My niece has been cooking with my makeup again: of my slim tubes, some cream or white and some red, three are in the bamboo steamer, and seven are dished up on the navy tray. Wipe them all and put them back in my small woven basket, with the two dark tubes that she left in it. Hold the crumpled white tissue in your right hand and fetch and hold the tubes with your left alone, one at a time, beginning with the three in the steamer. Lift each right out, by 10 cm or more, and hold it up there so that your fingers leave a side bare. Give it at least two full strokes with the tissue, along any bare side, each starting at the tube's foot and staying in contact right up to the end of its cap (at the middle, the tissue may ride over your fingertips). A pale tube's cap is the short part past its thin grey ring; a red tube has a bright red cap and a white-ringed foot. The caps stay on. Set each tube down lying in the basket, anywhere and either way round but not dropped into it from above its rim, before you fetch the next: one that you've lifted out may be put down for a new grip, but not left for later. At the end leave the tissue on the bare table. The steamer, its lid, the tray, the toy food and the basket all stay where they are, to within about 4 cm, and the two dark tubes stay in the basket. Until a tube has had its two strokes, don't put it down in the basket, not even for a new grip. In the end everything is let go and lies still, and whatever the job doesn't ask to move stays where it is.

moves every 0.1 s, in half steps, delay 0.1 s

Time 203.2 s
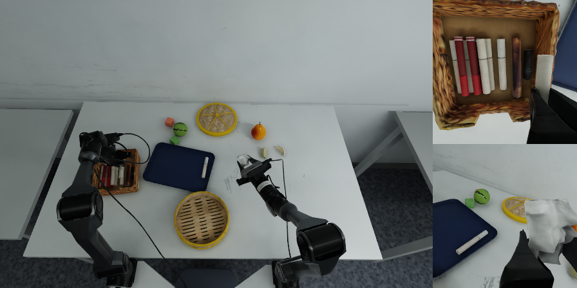C557 R528718374458525587588485546043 L399733375508599511599491512014

R507494502 L442554523501496508490
R506494500 L462560518502498506490
R506494500 L477558512
R506494500 L487552507
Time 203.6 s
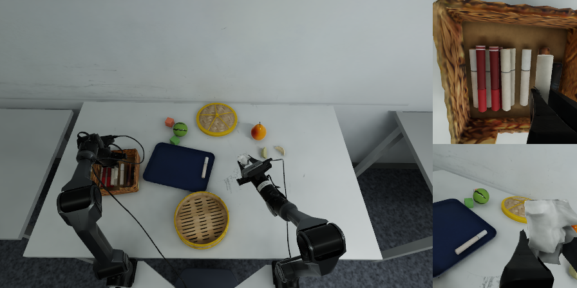C557 R529718374459525588588485546043 L392743377505599511599494515014

R504494501 L493534505
R502496499 L497526503
L499524503
L498526501
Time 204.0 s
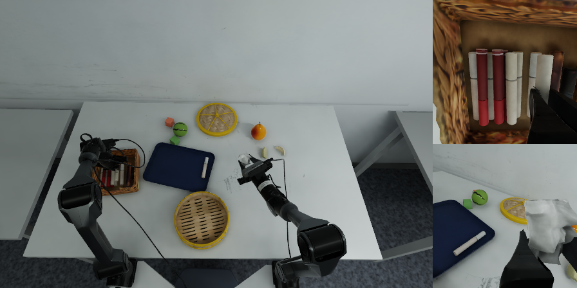C557 R529717374459524588588485545043 L392748377504599512599494515014

L500524500
L501520502
L501518502
L503518501
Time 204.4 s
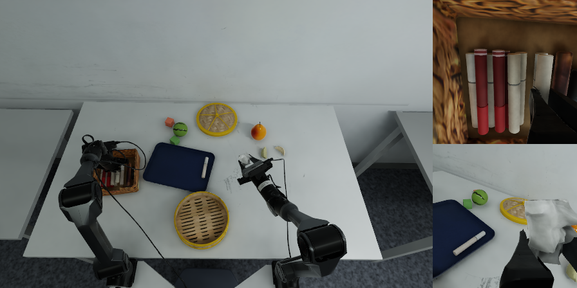C557 R529717374459524588588485545043 L391752377504599511599495514014

L503518501
L503512501
L503506503
L505502502
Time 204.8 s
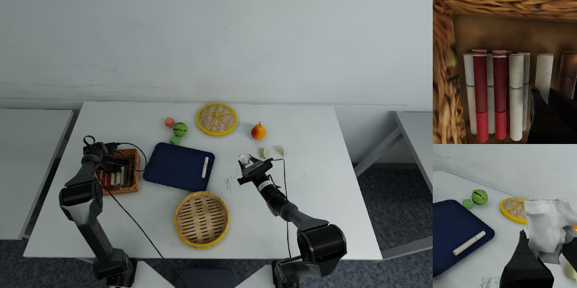C557 R529717374459524588588485545043 L391754377503599511599495514014

L505500502
L504500501
hold
hold
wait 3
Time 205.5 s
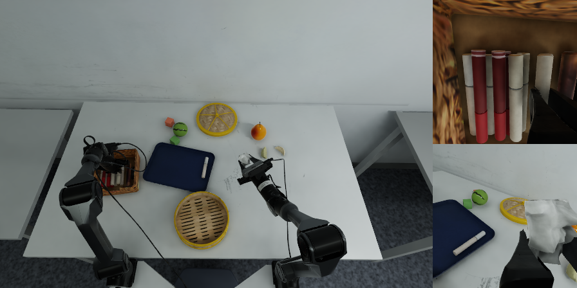C557 R529717374459524588588485545043 L391755377504599511599495514014

hold
L501500502500500500514
L498500501500500500510
L498498501500500500506
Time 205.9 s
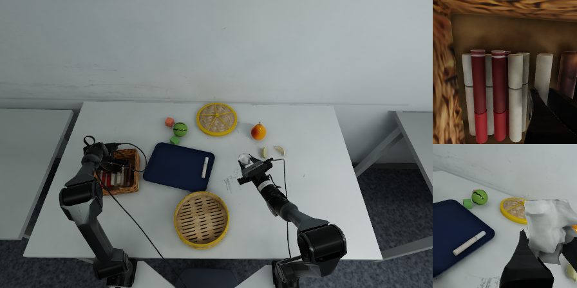C557 R529717374459524588588485545043 L391755377504599511599494514024

hold
hold
hold
L499474498
